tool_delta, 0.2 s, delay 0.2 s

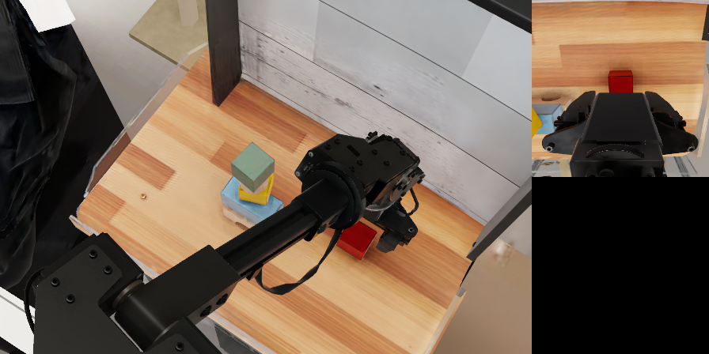R 95 694 224, 2 100 2, 82 0 -57, 52. Camera 773, 0 93 36, 100 0 0

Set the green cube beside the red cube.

R488462394499502508501
